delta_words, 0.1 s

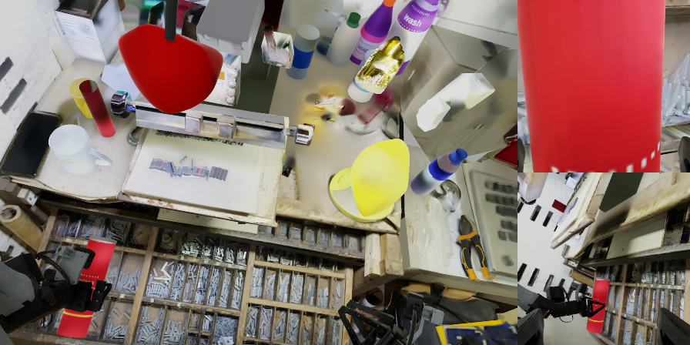R 246 617 77, -66 19 72, 52 82 25, 73. L -300 914 167, 22 88 42, 97 -15 -21, 98. Camera 732, 12 87 48, 99 -13 0

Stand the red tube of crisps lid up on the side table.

R tipaway 0 open 1 L left 1 down 3 near 3 tipleft 1 close 6
